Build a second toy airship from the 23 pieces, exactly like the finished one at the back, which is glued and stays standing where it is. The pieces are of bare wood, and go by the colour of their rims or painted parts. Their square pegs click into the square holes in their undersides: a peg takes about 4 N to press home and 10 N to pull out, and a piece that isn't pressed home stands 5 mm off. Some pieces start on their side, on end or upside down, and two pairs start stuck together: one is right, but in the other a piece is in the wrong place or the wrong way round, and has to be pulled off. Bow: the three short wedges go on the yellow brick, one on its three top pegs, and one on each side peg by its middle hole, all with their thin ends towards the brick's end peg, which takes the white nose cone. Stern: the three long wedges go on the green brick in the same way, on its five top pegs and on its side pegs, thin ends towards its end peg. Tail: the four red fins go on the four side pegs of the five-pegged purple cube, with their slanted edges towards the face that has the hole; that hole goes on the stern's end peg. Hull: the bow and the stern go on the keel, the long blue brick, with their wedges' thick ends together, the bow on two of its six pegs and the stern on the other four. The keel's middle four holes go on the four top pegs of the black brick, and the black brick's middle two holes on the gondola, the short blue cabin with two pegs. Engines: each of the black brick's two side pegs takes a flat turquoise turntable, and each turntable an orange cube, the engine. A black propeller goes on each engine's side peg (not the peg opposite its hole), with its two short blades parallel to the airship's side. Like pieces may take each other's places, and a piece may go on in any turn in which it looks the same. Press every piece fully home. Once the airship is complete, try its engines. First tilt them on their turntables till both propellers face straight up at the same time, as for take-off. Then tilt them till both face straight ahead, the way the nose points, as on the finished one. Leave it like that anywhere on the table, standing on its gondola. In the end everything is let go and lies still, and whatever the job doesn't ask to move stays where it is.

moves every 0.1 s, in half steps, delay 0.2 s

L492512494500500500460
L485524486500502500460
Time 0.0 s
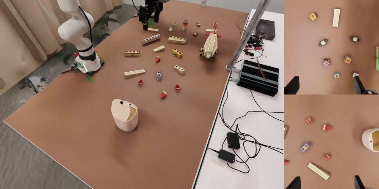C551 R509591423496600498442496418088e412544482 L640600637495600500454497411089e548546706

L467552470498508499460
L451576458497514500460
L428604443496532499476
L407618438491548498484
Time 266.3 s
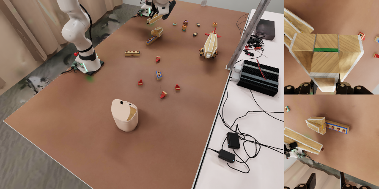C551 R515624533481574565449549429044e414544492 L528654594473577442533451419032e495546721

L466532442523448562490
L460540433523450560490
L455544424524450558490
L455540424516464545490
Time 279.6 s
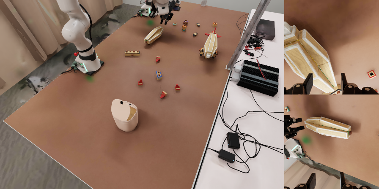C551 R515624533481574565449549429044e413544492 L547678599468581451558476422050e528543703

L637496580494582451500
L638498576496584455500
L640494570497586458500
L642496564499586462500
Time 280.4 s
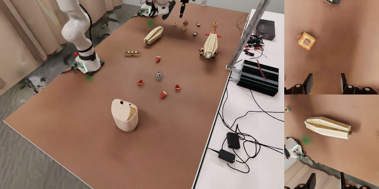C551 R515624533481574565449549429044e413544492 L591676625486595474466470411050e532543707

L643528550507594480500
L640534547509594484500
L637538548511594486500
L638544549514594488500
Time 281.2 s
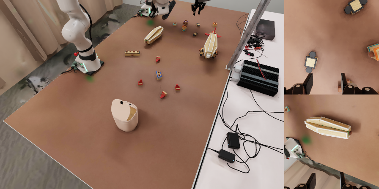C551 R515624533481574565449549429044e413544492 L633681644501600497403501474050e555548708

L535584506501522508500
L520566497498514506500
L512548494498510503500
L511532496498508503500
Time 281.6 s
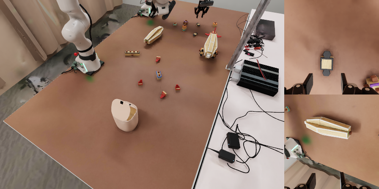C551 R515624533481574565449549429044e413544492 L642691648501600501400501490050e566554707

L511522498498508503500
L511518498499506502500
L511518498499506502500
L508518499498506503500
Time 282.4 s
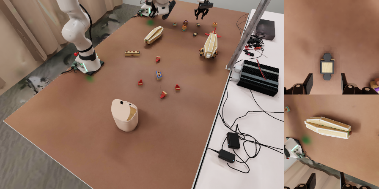C551 R515624533481574565449549429044e413544492 L643695648501600501400501493050e569556706

L499504494
L498498496
L497494498
L497494500
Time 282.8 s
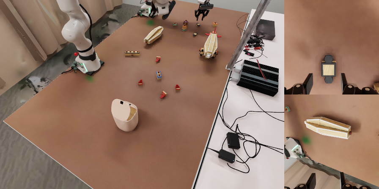C551 R515624533481574565449549429044e413544492 L644697647500600500400500494050e571558706

L496494502
L496496502
L496496502
L496496502
L496496502
L498496503
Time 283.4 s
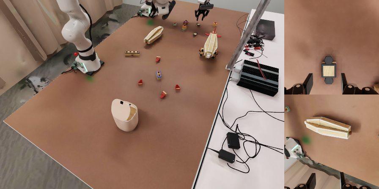C551 R515624533481574565449549429044e413544492 L644697647500600500400499494050e571558706

L497512508
L496530512501498498500
L494546511
L494560505
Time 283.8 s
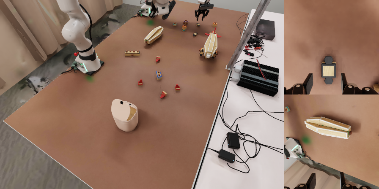C551 R515624533481574565449549429044e413544492 L644697647499600500400499494050e572558706

L494564501
L496564499
L498554499
L503546500
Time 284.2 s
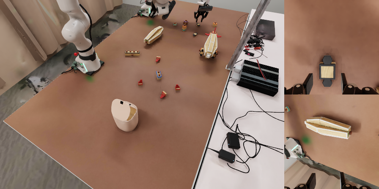C551 R515624533481574565449549429044e413544492 L643702648499600499400499493050e573560705

L504532501
L506522499
L506516499
L507514498
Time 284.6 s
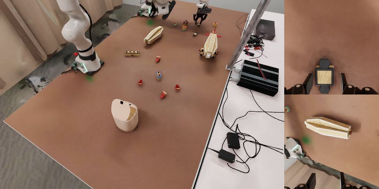C551 R515624533481574565449549429044e413544492 L642707648498600499400498493050e576562704

L507514498
L504514498
L504512498
L504508498
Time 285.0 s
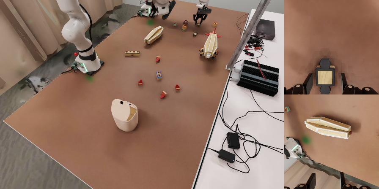C551 R515624533481574565449549429044e413544492 L643708649500600500400499493050e576562704

L504502498
L504498498
L503496500
hold
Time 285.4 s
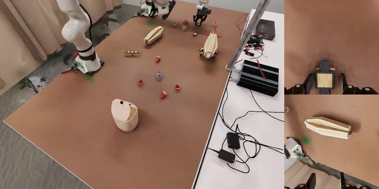C551 R515624533481574565449549429044e413544492 L643709648500600500400500493050e577563704

hold
hold
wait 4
L498500503502502501460
L498500503502502501460
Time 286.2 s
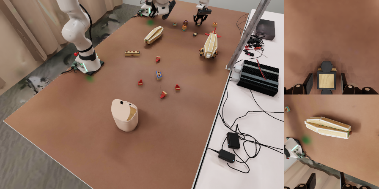C551 R515624533481574565449549429044e413544492 L644709648500600500400500493050e577563704

L498500503502500501460
L497498500502500501469
L497500500502500501469
L497500500502500501469
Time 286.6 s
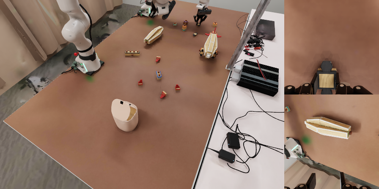C551 R515624533481574565449549429044e413544492 L643709648500600500400500493031e577563703

L499500502
hold
hold
hold
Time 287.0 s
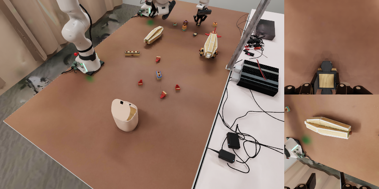C551 R515624533481574565449549429044e413544492 L643709648500600501400500494031e577563703

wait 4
L500484500
L500466500
L492430494500502500490
L484394485
L441388448497518500490
L401396416494532501490
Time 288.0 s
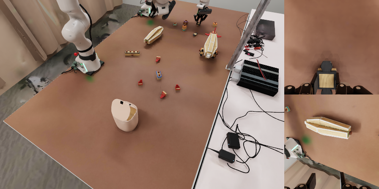C551 R515624533481574565449549429044e413544492 L644706649500600502400500494031e575562703

L365424394496546502490
L342450387496552502490
L337470388496556505490
L342478391496556505490
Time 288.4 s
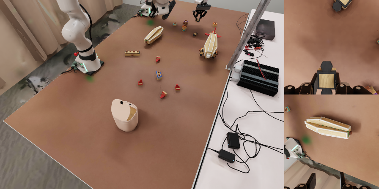C551 R515624533481574565449549429044e413544492 L633692635501600502400501509031e566555702

L348484393496554505490
L353486392498554503490
L356490392498554503490
L360494390498556503490
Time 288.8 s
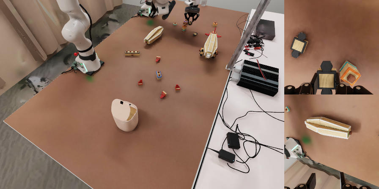C551 R515624533481574565449549429044e413544492 L609690616501600502407500536031e560553697

L365500386497556500490
L371508378497558500490
L372518371498558503490
L371526366498560506490
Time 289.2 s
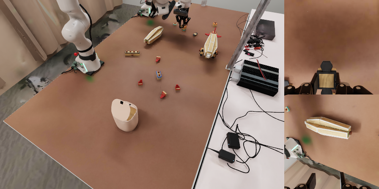C551 R515624533481574565449549429044e413544492 L586688600502600502420500560031e555554691

L370538363498558506490
L372546361498558506490
L396568385500546507490
L422584407500532507490
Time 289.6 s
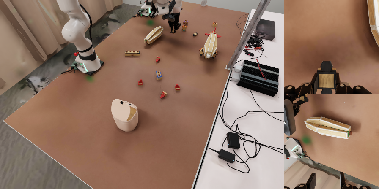C551 R515624533481574565449549429044e413544492 L565691582503600501440501580031e555559681

L463582440498520506490
L493574462498510506490
L508552473496506505490
L508532476494504505490
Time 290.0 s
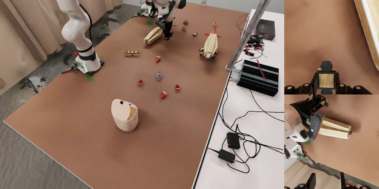C551 R515624533481574565449549429044e413544492 L552702572502600503454498589031e557569669

L504516475492504504490
L498508476493504502490
L497506478493504502490
L496506479493504502490
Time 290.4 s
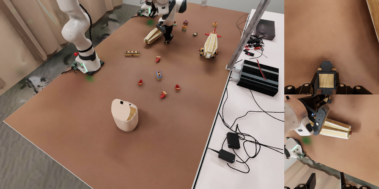C551 R515624533481574565449549429044e413544492 L554708571501600504454497589031e559573666

L496506479493504502490
L496504479492504504490
L497504478492504504490
L497504478492504504490
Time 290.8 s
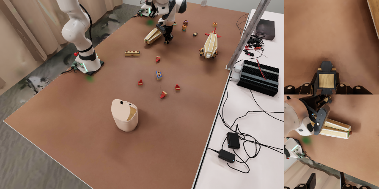C551 R515624533481574565449549429044e413544492 L554709571501600504454497589031e559573666

L497502480492504504490
L498502483495504504490
L500502490
L501500496
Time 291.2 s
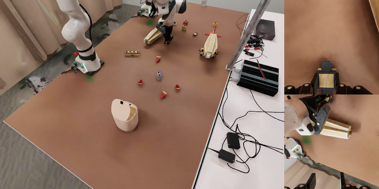C551 R515624533481574565449549429044e413544492 L553709569501600502455499589031e559574665

L500500497
hold
hold
hold
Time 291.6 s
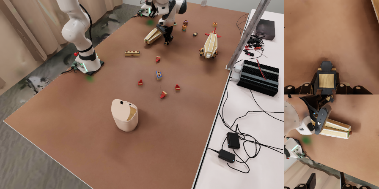C551 R515624533481574565449549429044e413544492 L554709568500600501456499590031e559575665

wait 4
L498498503
L496498502500500500514
L498496503500500500514
L498496503500500500514
L498496503500500500508
L500484503
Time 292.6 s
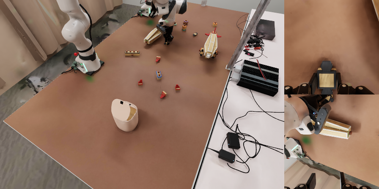C551 R515624533481574565449549429044e413544492 L553709568500600501456500590041e559575665

L500470503
L502436504
L504402508
L541382528504492498505
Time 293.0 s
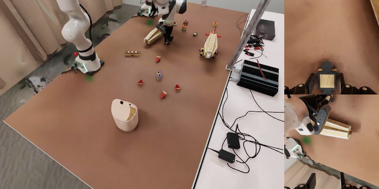C551 R515624533481574565449549429044e413544492 L553708567499600500456500590045e559574666

L577374550505486496505
L616394575504480498505
L636418592506476499500
L642444604504474501500
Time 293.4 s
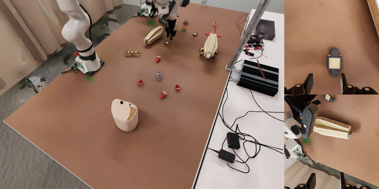C551 R515624533481574565449549429044e413544492 L560693567500600499453501588049e559568672

L641460606504474501500
L636472602504474501500
L636478599504474501500
L636486595503474502500
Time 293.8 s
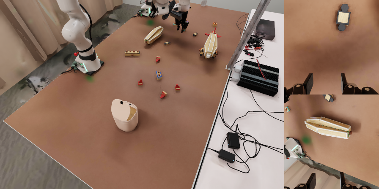C551 R515624533481574565449549429044e413544492 L585685579501600499443501582050e562562682

L636490592503474502500
L635504586503472502500
L634514578502472501500
L600536553500478503500
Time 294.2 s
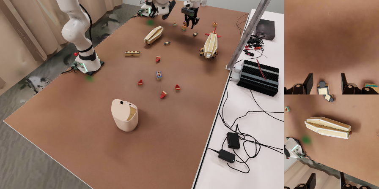C551 R515624533481574565449549429044e413544492 L608684592501600500433501574050e566561688

L568558529499486504500
L529564504498492503500
L510562490498496503500
L502546487
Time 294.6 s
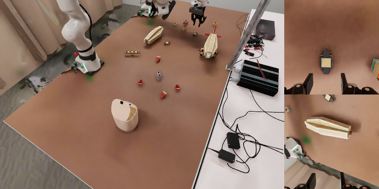C551 R515624533481574565449549429044e413544492 L624689603501600501426500567050e570562691

L506528489
L509512492
L510504493
L510500493
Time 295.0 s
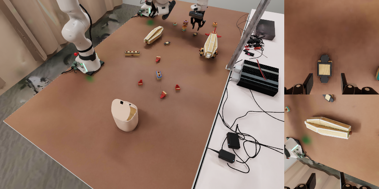C551 R515624533481574565449549429044e413544492 L624697602498600500425499566050e574566689

L510500493
L511500496
L511502496
L508502496
L505500496
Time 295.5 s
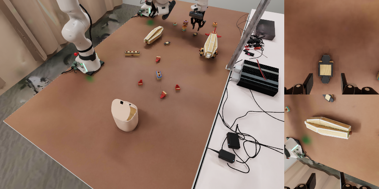C551 R515624533481574565449549429044e413544492 L624697602499600500425499566050e574566689

hold
hold
hold
hold
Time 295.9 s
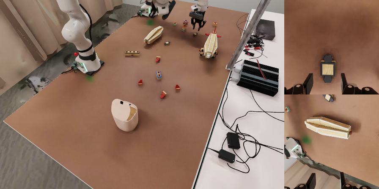C551 R515624533481574565449549429044e413544492 L625697601500600500425500566050e573566688

hold
L499518502500502500500
L500534500500504500500
L500548500
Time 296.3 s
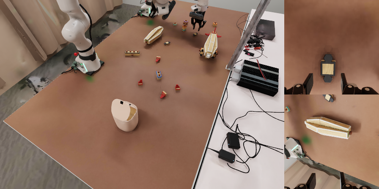C551 R515624533481574565449549429044e413544492 L625697602500600500425500566050e573567687

L498556499
L500552497
L499546494
L501534496
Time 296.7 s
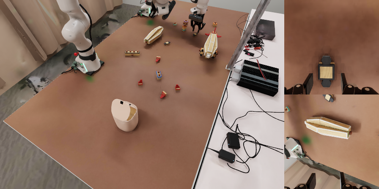C551 R515624533481574565449549429044e413544492 L625703602500600501426500567050e575569686

L502524494
L501512496
L501502496
L502498497
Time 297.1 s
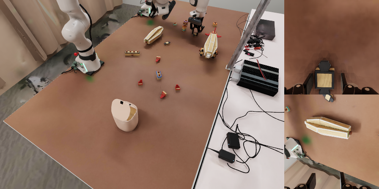C551 R515624533481574565449549429044e413544492 L625710602500600501426499567050e577573684

L501496498
hold
hold
hold
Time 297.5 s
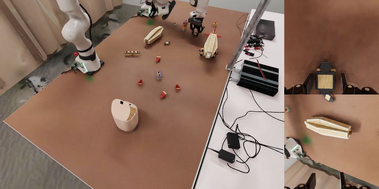C551 R515624533481574565449549429044e413544492 L625710602500600501426500567050e578573684

L500498500500500500460
L500498500500500500460
L499498502500500500460
L499498502500500500469
L499498502500500500469
